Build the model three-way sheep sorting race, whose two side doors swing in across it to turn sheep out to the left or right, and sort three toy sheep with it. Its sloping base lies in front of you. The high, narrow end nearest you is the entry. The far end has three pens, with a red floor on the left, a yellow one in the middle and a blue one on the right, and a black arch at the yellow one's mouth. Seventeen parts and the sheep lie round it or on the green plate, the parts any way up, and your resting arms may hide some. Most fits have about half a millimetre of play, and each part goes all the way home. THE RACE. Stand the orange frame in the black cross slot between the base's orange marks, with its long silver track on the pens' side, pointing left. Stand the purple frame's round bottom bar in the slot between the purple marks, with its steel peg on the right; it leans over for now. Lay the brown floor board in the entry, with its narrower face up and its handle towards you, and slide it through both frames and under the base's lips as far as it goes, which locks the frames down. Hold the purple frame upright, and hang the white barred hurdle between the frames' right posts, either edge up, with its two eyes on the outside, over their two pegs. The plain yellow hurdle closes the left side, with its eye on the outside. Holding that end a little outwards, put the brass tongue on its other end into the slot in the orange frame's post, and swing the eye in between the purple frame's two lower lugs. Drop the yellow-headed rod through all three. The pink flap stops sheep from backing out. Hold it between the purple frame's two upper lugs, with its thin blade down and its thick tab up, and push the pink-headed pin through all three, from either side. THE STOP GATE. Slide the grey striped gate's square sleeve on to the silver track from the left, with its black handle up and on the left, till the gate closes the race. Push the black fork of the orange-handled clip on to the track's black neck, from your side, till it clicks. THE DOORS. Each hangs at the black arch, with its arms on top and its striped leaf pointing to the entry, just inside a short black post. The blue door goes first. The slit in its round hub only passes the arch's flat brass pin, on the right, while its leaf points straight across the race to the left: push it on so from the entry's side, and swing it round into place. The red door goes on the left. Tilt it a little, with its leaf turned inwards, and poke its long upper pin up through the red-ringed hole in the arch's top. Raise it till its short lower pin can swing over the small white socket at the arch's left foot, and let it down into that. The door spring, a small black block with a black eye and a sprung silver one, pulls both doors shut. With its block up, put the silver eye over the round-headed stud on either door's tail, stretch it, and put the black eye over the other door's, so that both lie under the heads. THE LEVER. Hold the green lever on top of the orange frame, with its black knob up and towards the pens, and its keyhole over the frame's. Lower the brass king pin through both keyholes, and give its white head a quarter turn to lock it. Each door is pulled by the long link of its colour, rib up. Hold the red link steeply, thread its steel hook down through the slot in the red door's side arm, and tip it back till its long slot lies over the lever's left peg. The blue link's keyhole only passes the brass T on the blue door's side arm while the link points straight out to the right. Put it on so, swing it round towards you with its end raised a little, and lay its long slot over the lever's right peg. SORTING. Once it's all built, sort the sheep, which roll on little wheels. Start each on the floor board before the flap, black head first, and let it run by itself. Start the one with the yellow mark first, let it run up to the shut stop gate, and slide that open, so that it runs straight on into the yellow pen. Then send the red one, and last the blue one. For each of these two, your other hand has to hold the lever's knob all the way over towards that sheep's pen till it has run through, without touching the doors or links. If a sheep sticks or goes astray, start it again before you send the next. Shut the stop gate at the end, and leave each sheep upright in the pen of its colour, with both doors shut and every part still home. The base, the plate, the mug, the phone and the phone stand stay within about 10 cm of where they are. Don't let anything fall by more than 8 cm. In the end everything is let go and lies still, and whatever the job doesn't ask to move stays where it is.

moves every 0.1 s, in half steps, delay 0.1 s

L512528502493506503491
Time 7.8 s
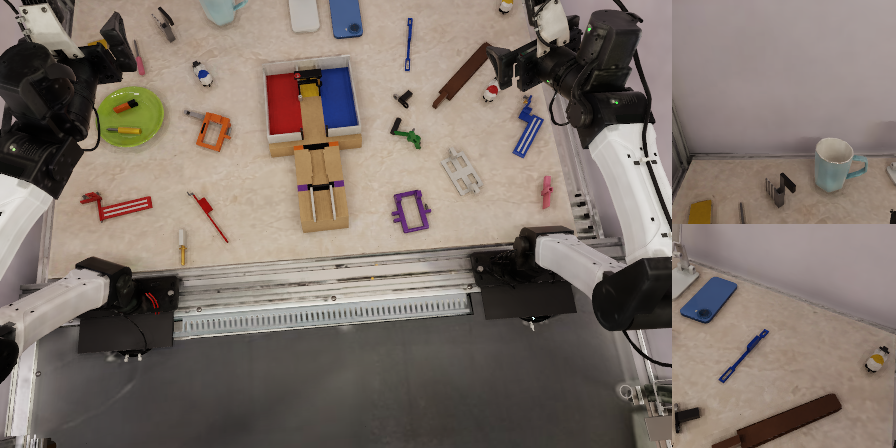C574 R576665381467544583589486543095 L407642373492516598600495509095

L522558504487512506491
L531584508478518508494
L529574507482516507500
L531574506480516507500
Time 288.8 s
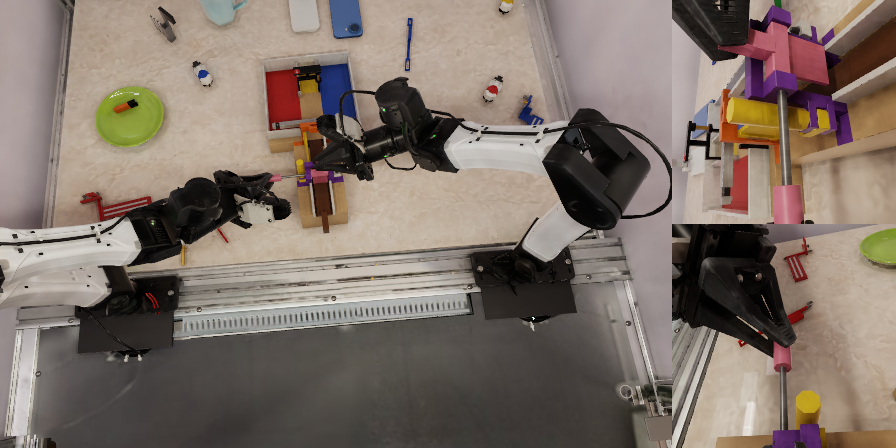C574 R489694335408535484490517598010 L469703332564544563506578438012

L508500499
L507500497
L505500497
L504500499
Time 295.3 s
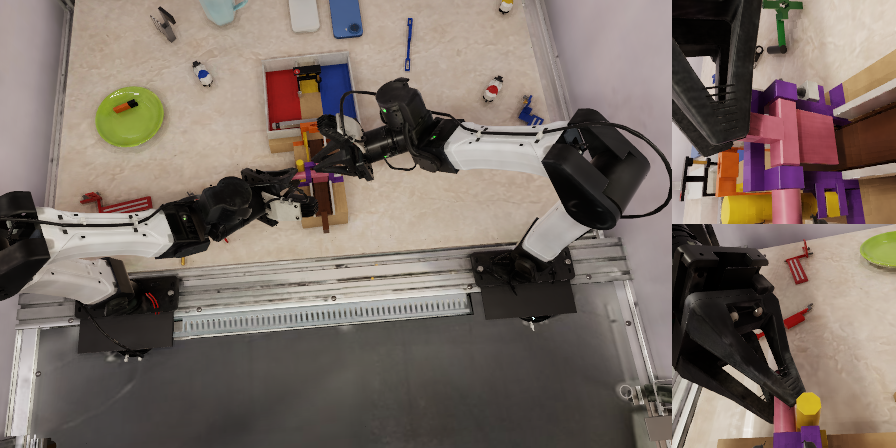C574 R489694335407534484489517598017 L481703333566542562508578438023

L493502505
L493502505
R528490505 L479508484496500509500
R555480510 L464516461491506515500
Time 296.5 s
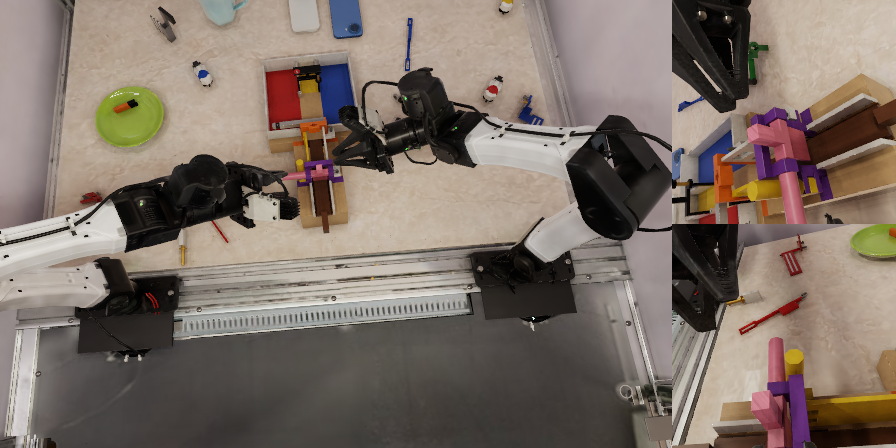C574 R499693337408536484491520598017 L477688323574556536493560421062

R501484496 L463458479442518506512
R500486500 L467470490451512503507
R498488502 L473482511457506502500
R498494502 L477498526461502503500
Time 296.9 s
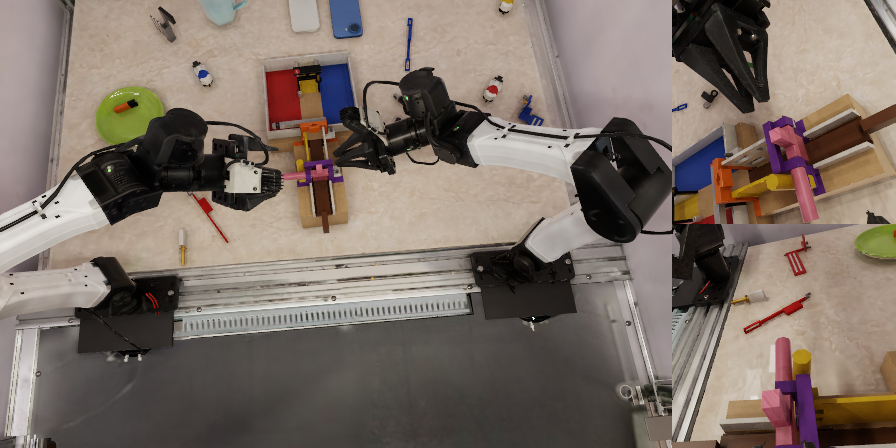C574 R499691336408535483489518598017 L474678325578559522491545411073

R498496502 L477500549463494501500
R497496504 L480496541471494501500
R497496504 L482494541476494498500
R497496504 L481498547476494498500
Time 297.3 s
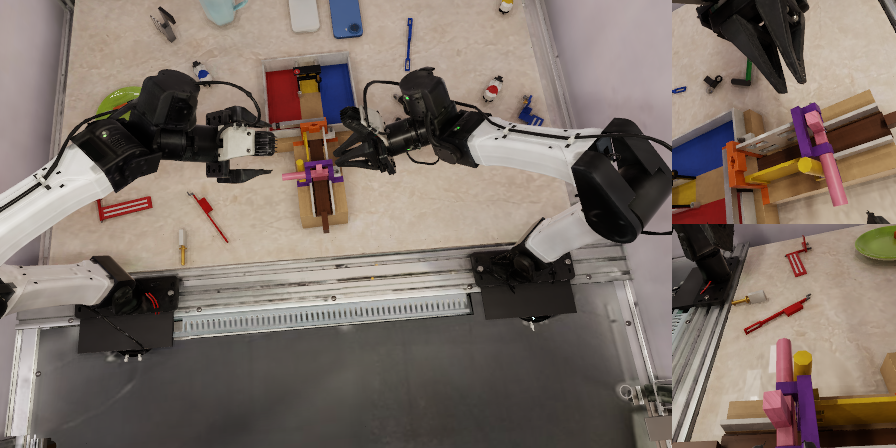C574 R499691336408535483489518598017 L471676335577561521497536407073

R497496504 L476502563476490498500
R497496504 L478506553478492498500
R497496504 L476508551480494496500
R497496504 L474508550482494497500
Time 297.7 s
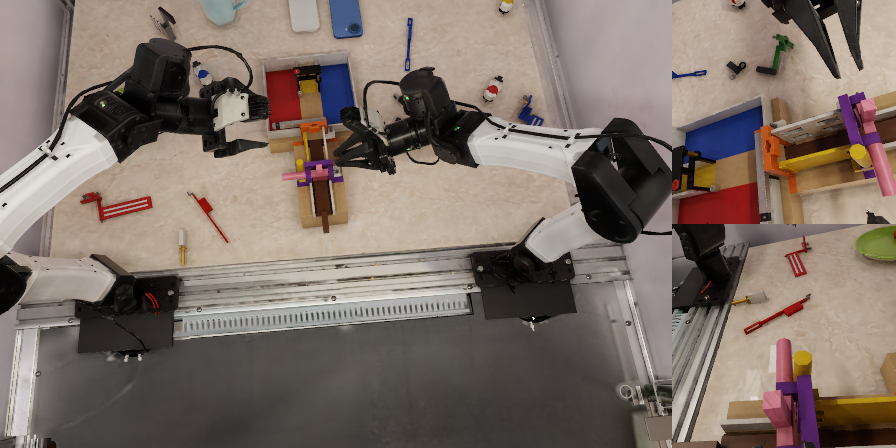C574 R499691336408535483489518598017 L469675347576560523504530405073

R498498502 L470508564483492495500
L474510552484492497500
L471514549485494495500
L469514549485494495500
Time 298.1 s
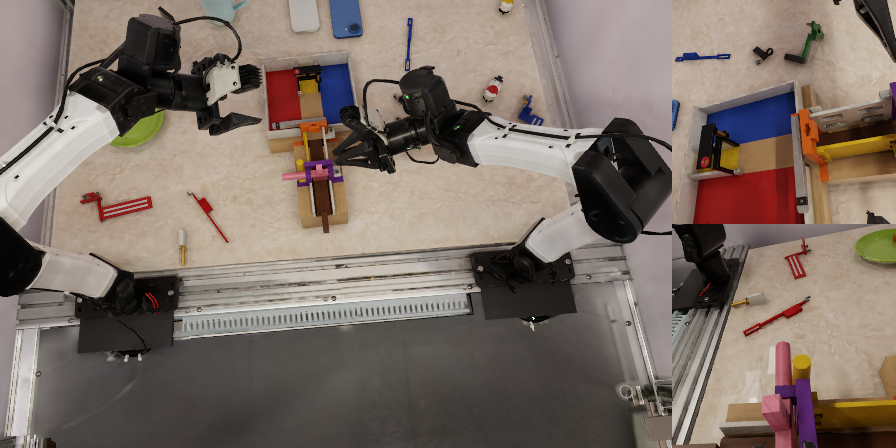C574 R499691337408535484489518598017 L465676358576560526512526404073

L462514562485492493500
L469514549489494496500
L467516547489494496500
L465516546489494494500
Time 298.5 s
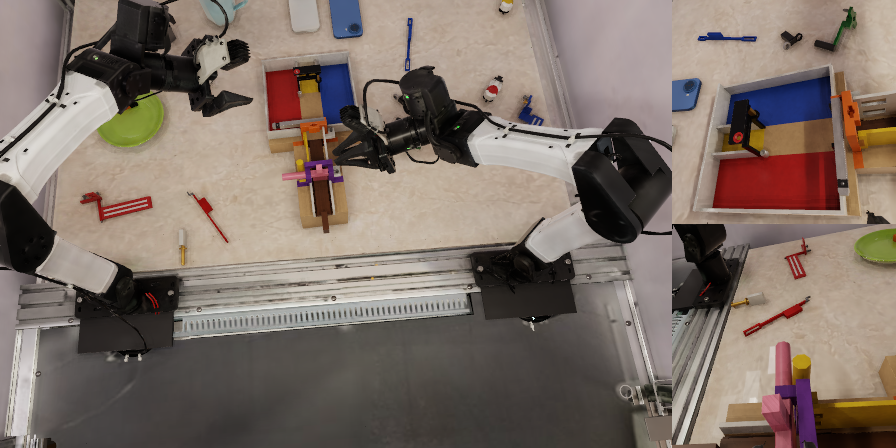C574 R499691337408535484489518598017 L460678369575560529520522404073

L457514559489492492500
L461514548491494492500
L461516546491494492500
L461514544494496491500
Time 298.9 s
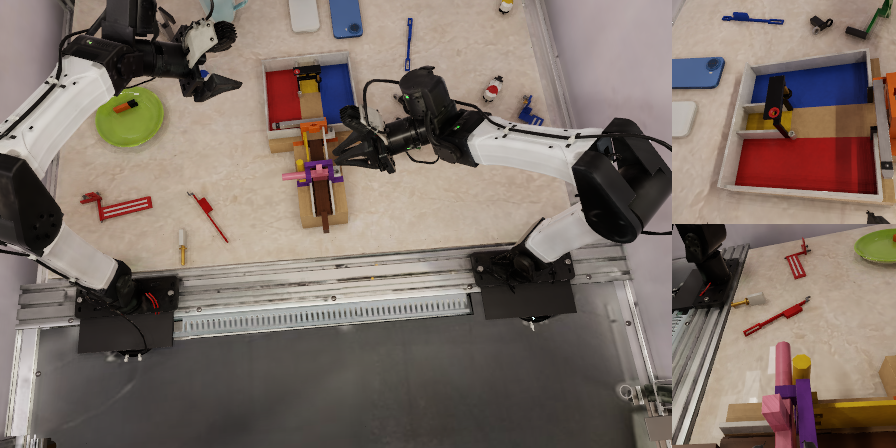C574 R499691337408535484489518598017 L453681380573560532527518405073

L453514556494494491500
L457512545493494493500
L456516543493494493500
L454516540494496491500
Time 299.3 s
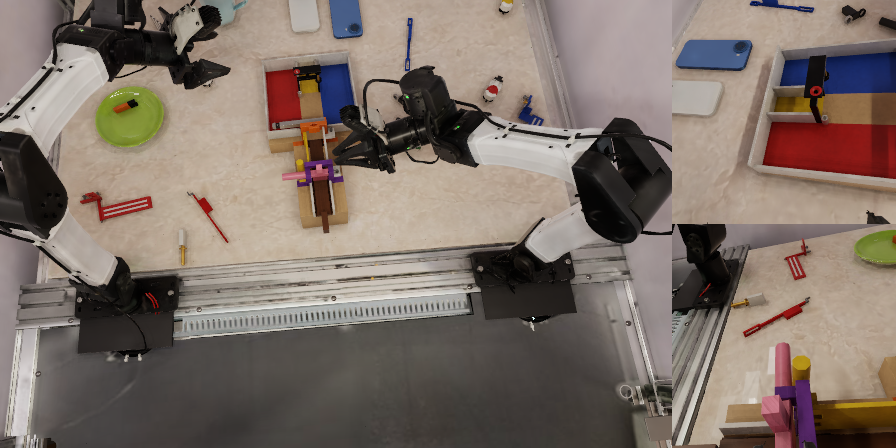C574 R499690337408535484489518598017 L446684388572559536534515407073

L446518549496494489500
L452516540496494491500
L449520535496494491500
L451516534496496491500
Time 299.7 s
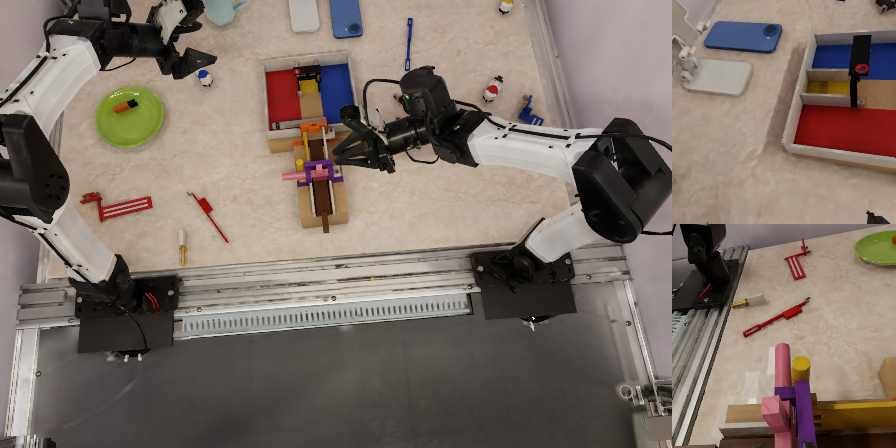C574 R499690337408535484489517598017 L437688397571558540541513410073

L441516542496494489500
L449516533496496491500
L446522529494496491500
L446522527494496489500
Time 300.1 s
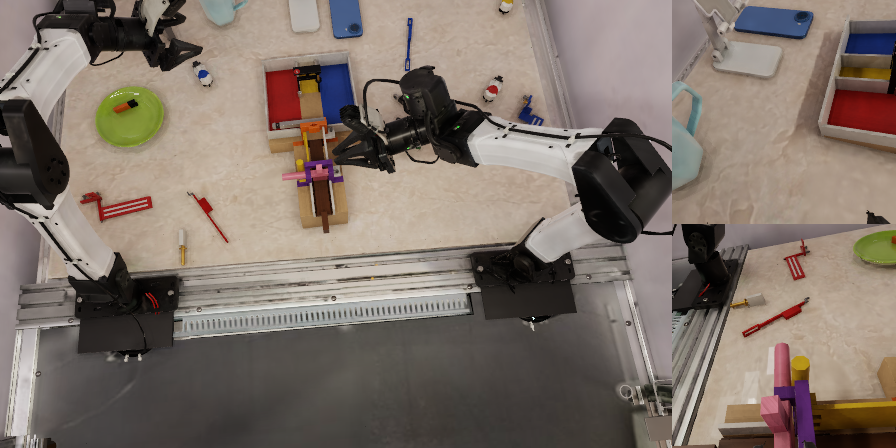C574 R499690337408535484489517598017 L429690404570557544546511412073

L437522533496496489500
L445522524496496491500
L441524522496496491500
L444524518496496489500
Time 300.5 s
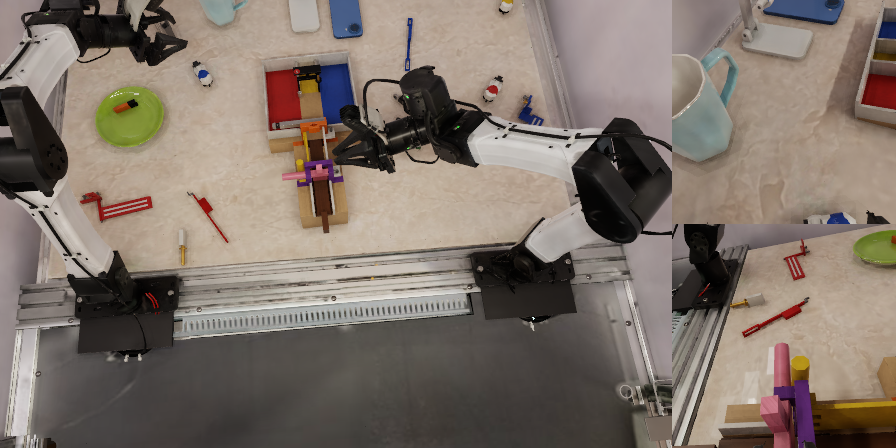C574 R499690337408535484490518598017 L418695410568556548553508415073

L434524525498496487500
L442522518498496489500
L438526515498496489500
L441524511498496489500
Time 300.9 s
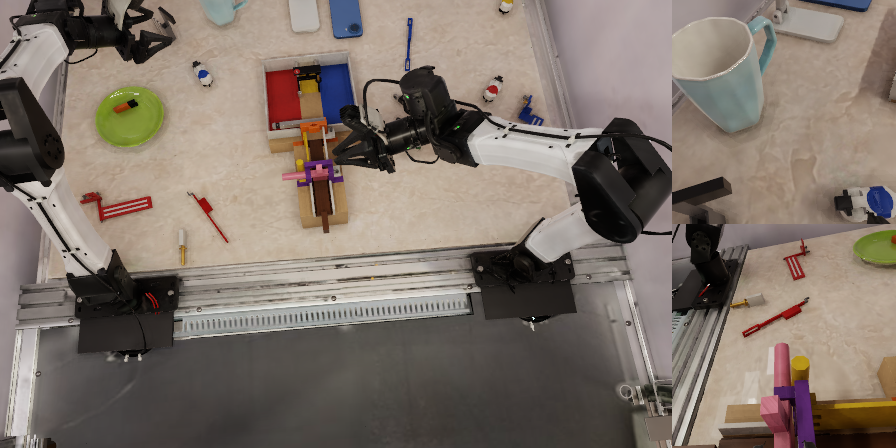C574 R499690337408535484490518598017 L408699415566554551558506419073

L436524515498496489500
L441522513498496491500
L444522508498496491500
L457520500498498491500
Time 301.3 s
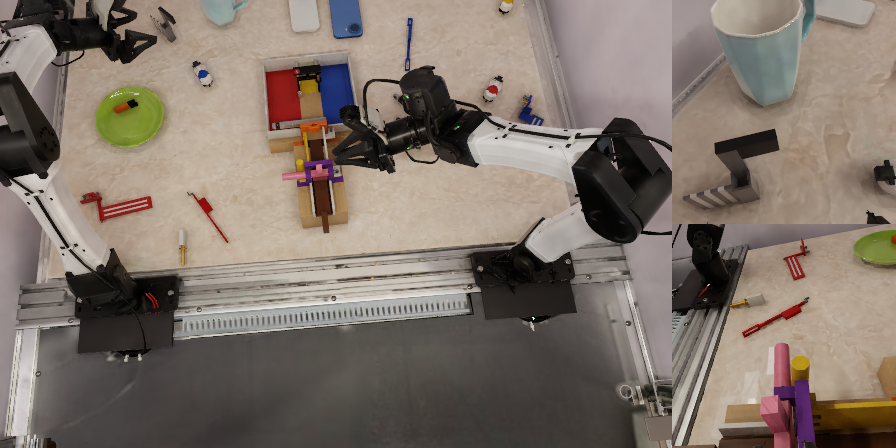C574 R499690337408535484490518598017 L399702419565553555562505422073

L466516498498500491500
L470514497498502491500
L472512497498502491500
L479510494499502492500
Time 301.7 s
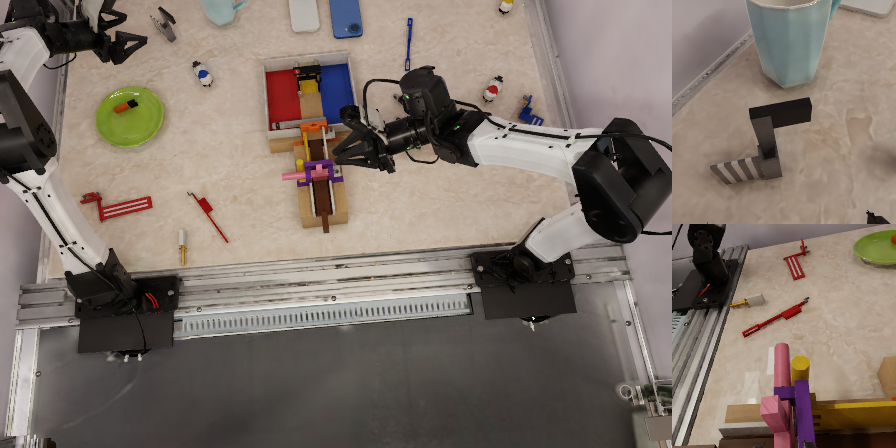C574 R499690337408535484490518598017 L392705420563553557565504424073

L483510491498504491500
L487510492498504491500
L487512492498504491500
L485512491498502491500
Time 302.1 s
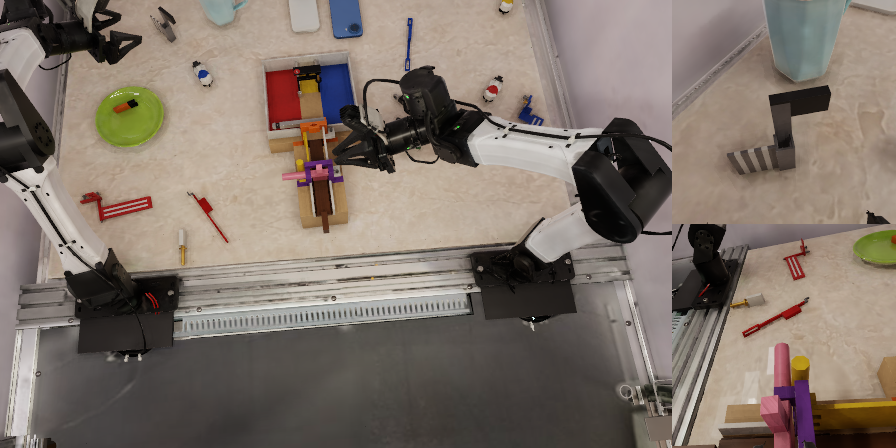C574 R499690337408535484490518598017 L389706421563552558566503425073

L488508490498504491500
L494504491497504493500
L498504489497504493500
L502504488497506493500
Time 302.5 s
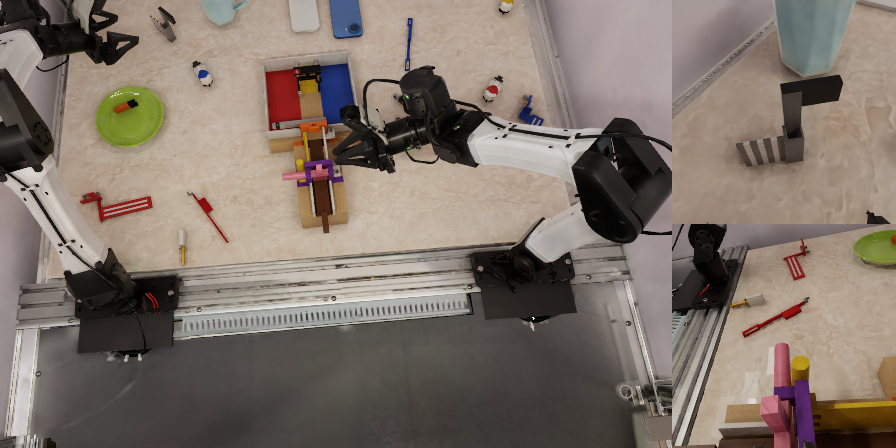C574 R499690337408535484490518598017 L387706422563551559567503426073

L503504486497506493500
L503504486497506493500
L503506486495504493500
L502506488495504495500
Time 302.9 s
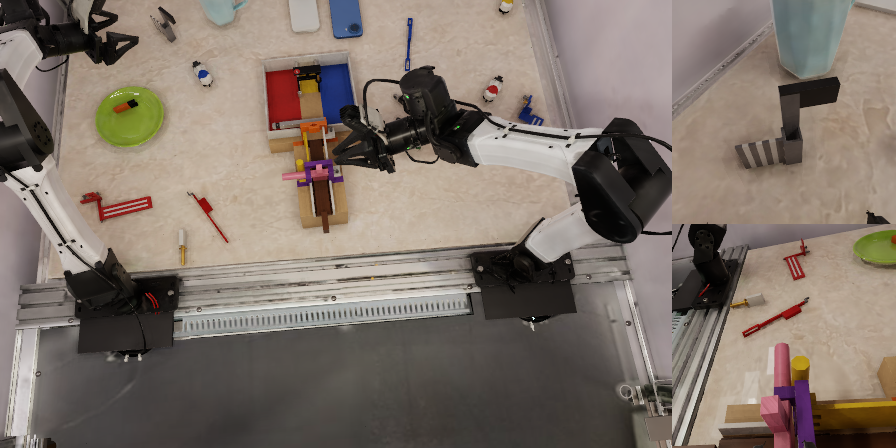C574 R499690337408535484490518598017 L387706421564550558566503425073

L501504492
L503504494
hold
hold
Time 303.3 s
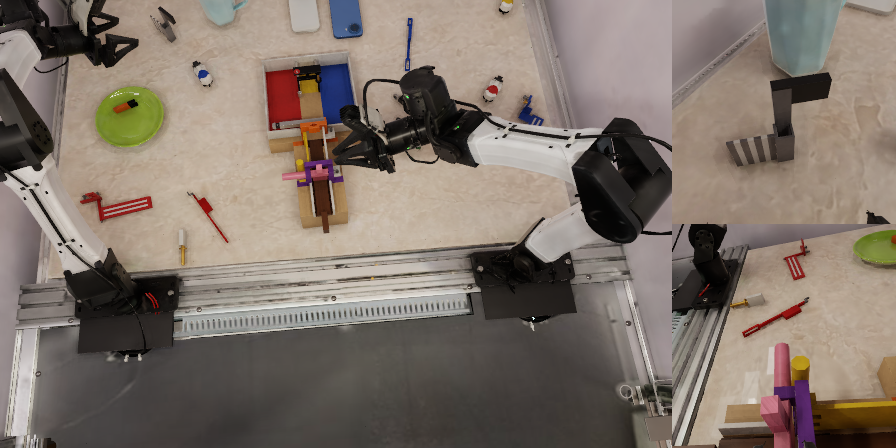C574 R499690337408535484490518598017 L388707420566550556565500424073

hold
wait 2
L523496518502490500500
L546492535502482502500
L554490540502478502500
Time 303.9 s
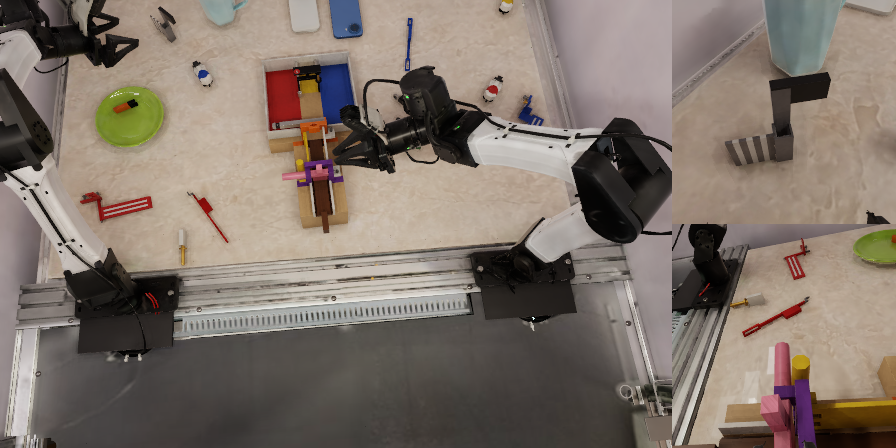C574 R499691337408535484490518598017 L388708421565550557567499425073

L567482543504478503500
L570468541508480503500
L541462534509482504500
L530458534509482504500
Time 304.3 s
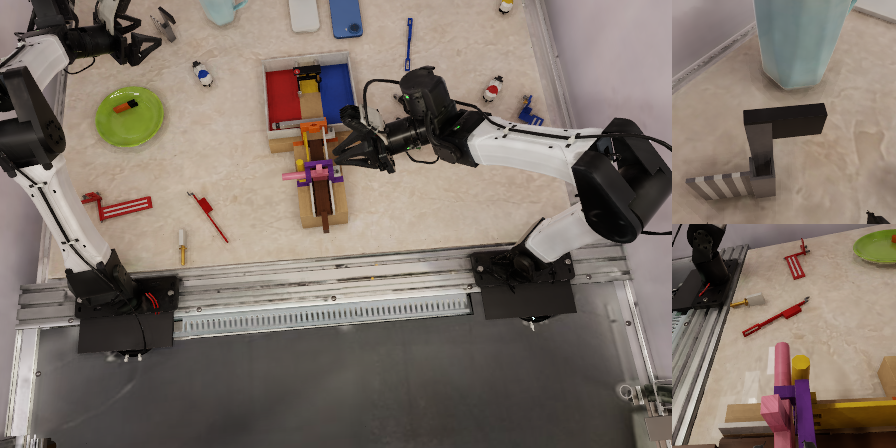C574 R499691337408535484490518598017 L400712424563552558570495428073

L524454537511482504500
L519458532511486504500
L516464533511488504500
L520470532511490504500
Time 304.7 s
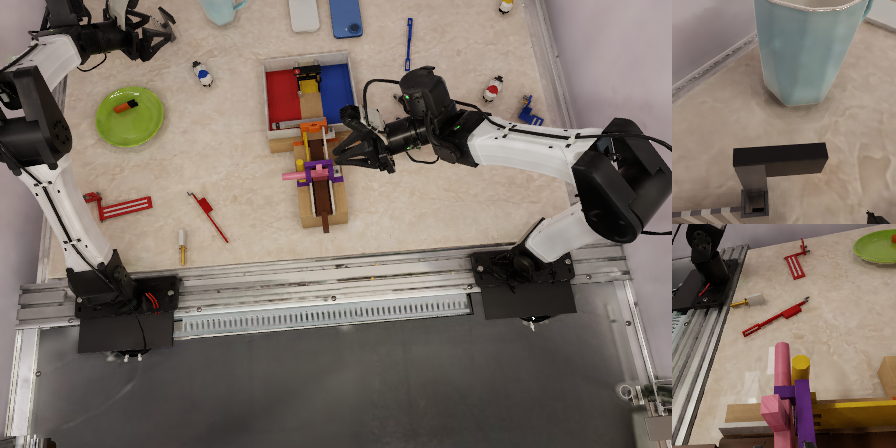C574 R499691337408535484490518598017 L403711427561552560572495431073

L519474532511492504500
L514478533511492506500
L512482535511492506500
L510490534509492506500
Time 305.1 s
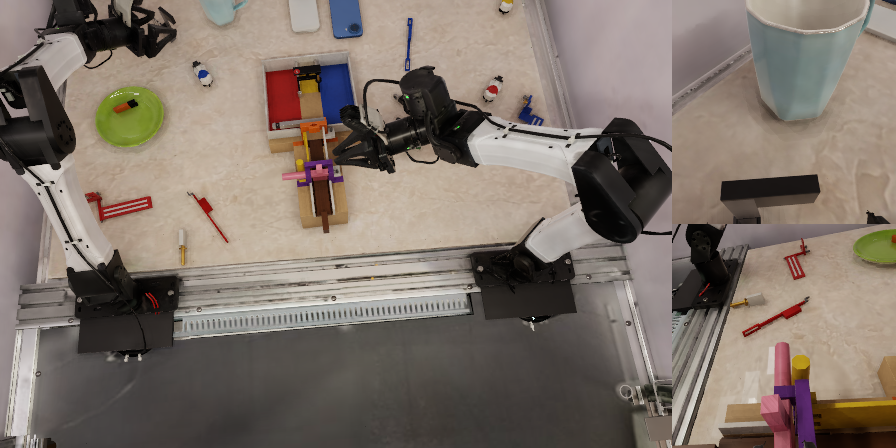C574 R499691337408535484490518598017 L406710428561551561573496431073

L507496528508492503500
L509502526506494503500
L509504526506494503500
L509500526506494503500
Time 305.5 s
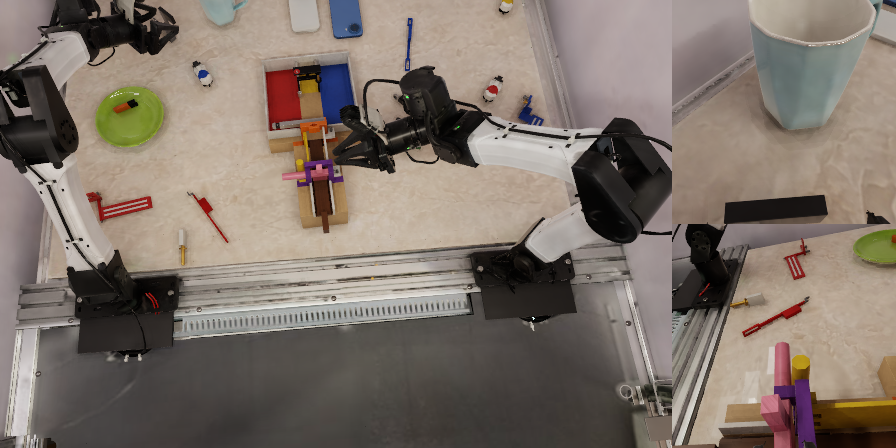C574 R499691337408535484490518598017 L407710430560550562573497432073

L510496524507494505500
L507492520507494505500
L505490519507494505500
L503488519508494503500
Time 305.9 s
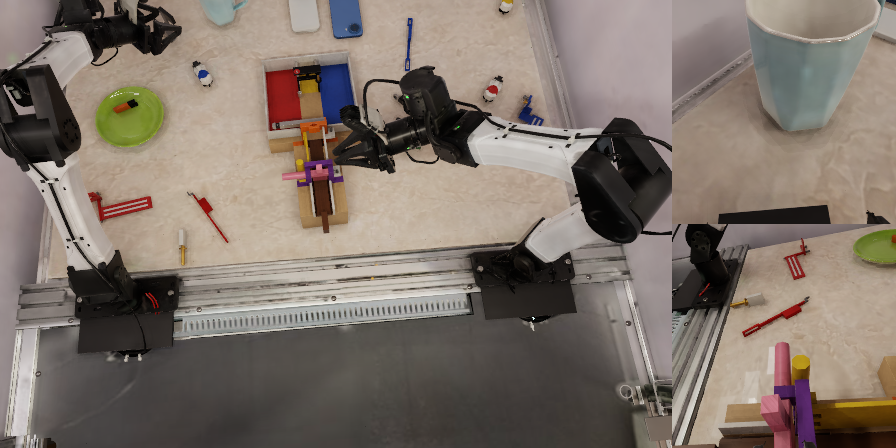C574 R499691337408535484490518598017 L408711431560551561573497431073

L501488518508494503500
L503490517508494503500
L502492513506496503500
L499496508
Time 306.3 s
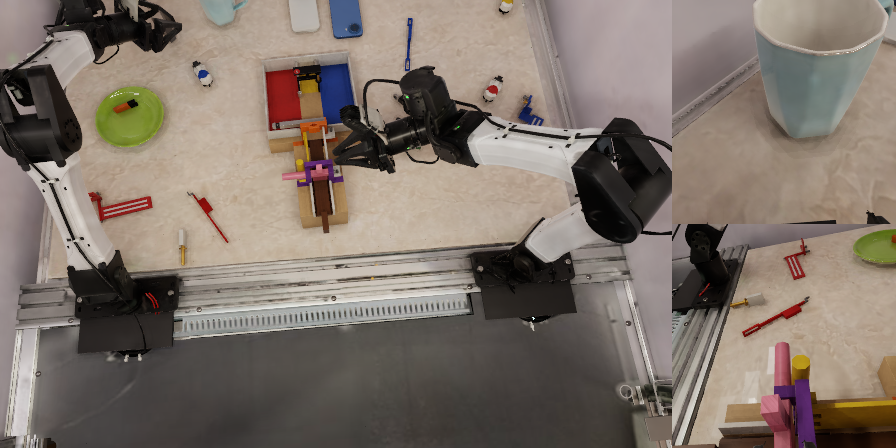C574 R499691337408535484490518598017 L408710433559550564574500433073

hold
hold
L498502500
L498504498
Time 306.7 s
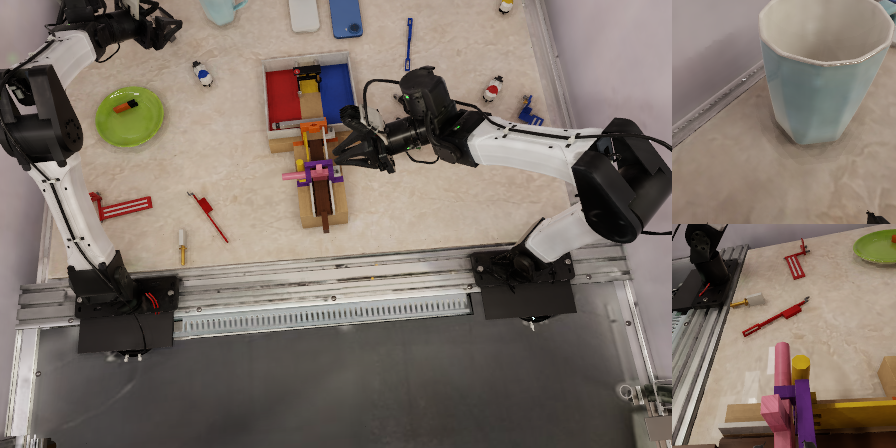C574 R499691337408535484490518598017 L408710434557550565575501433073

L498504498
L498504498
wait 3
L502502498498500500460
L502500498498500500460
L500500498498500500469
L498500498498500500489
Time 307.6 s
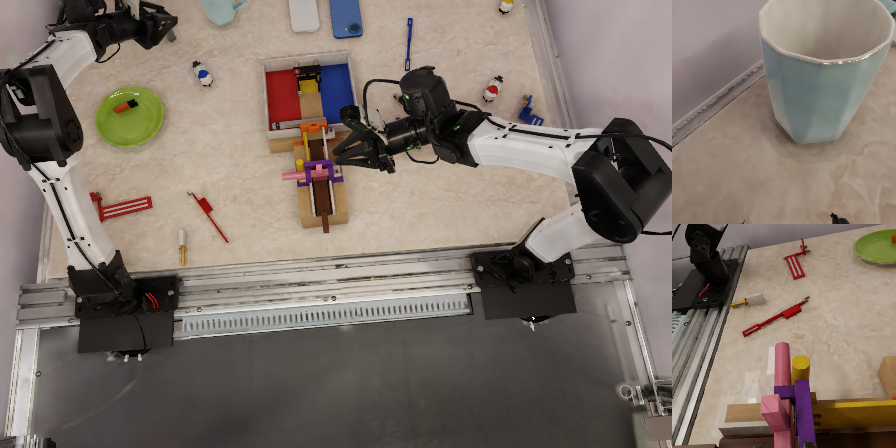C574 R499691337408535484490518598017 L408710434557550565575501433041

L498500498498500500489
L502500498498500500489
hold
hold
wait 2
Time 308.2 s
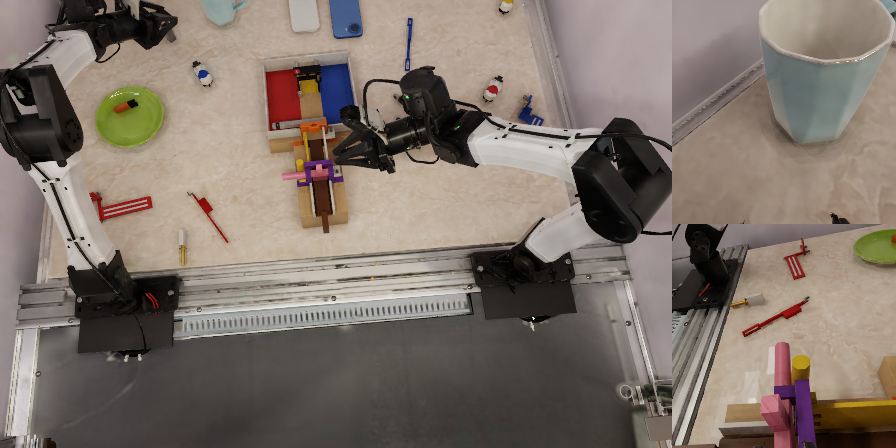C574 R499691337408535484490518598017 L408710434558550565575501433041

R489490524513510494500 L493474505500494498490
R479482549527520489500 L490448512500490498490
R471470560535524486500 L503422515505480497490
R464452564543524490500 L521400518511474496490
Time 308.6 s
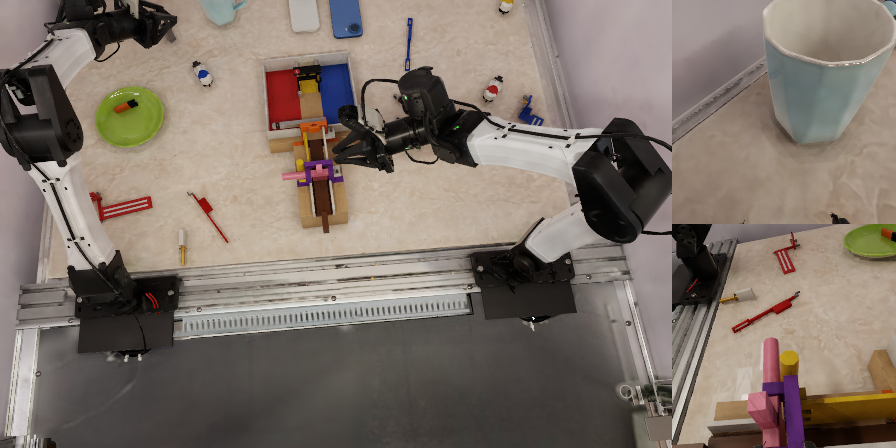C574 R498691339408538489495515599017 L408709434557551565576498435041

R469454557540520493500 L530396516515472497490
R473478556538522491500 L556388504522470490490
R475500560537522488500 L570388497527466487490
R476506555532520490500 L558404494525466484490
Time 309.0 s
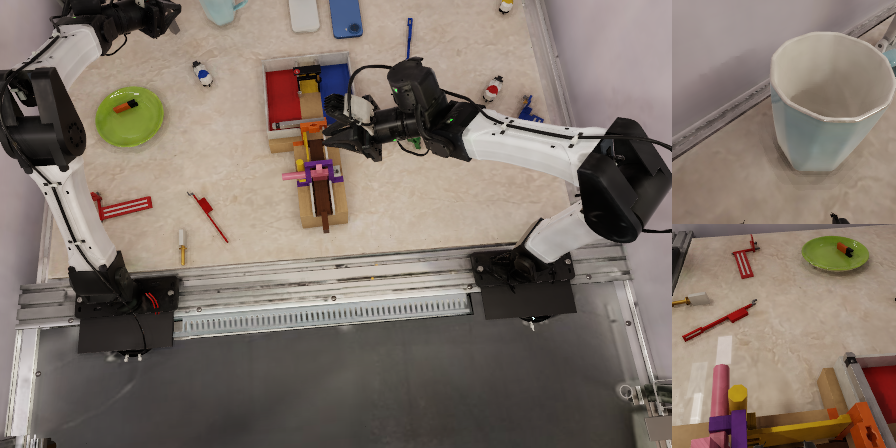C574 R494688346410543504504499600017 L413703435550550571583496444041

R473514556534518490500 L555406490528464479490
R473516558538518491500 L552402485531460473490
R472500552537514497500 L533410486529466477490
R476482542530510502500 L534402480528466469490
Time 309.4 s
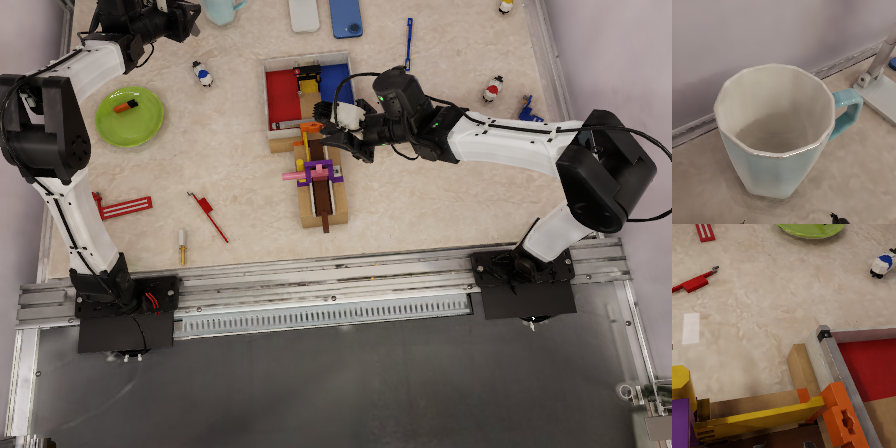C574 R492699351417552517512487598017 L426700429542545579590489458041

R482462533525506509500 L537394474529468463490
R483452527521504510500 L537406454525466454490
R484454521516502511500 L541410444524468447490
R485458517515500509500 L539414442522470445490
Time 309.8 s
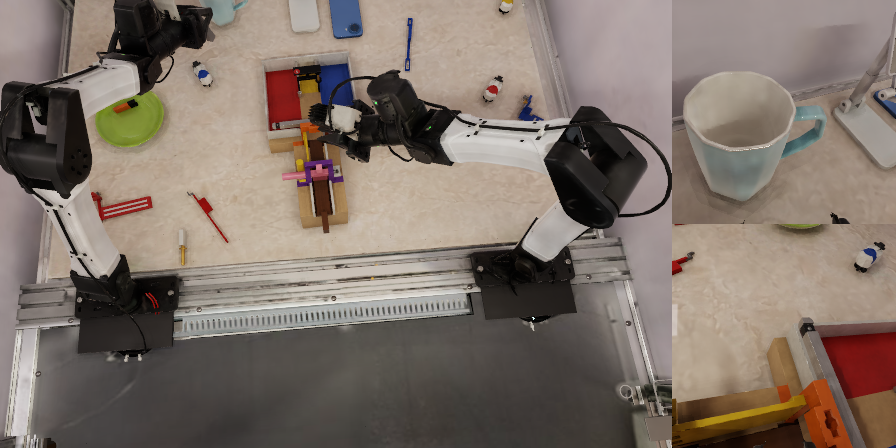C574 R491699353417552521514482597017 L432697424538538584592478468041

R485458516513500508500 L529418442519472440490
R485460514513500508500 L519424440515474440490
R488466510509500508500 L516428438514476437490
R493480505505500505500 L514434435512478437490
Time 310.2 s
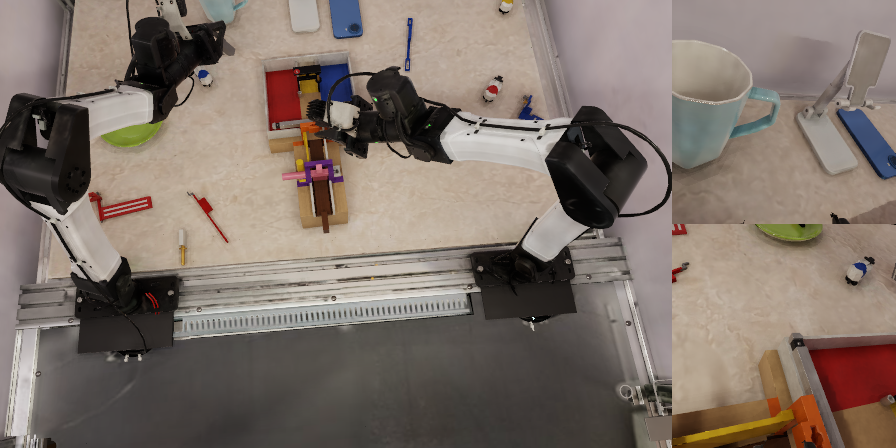C574 R490696355416549523514479597017 L439696414537531588587457478041

R498490500 L514438435510480437490
R500494498 L510444433507482438490
R500496498 L506448432505482438490
R500496498 L502450431505482438490
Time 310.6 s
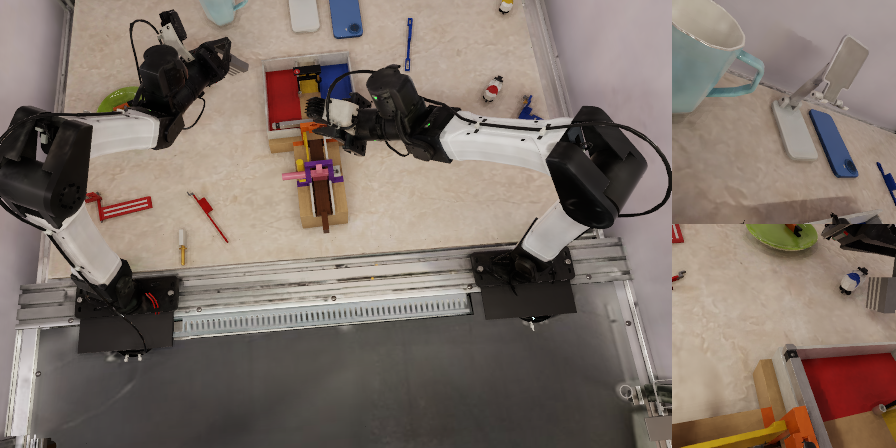C574 R489695355415548524514477596017 L443698402537527589573433490041

L502452431503484438490
L500456433501484437490
L496458432501486437490
L495460430499486437490
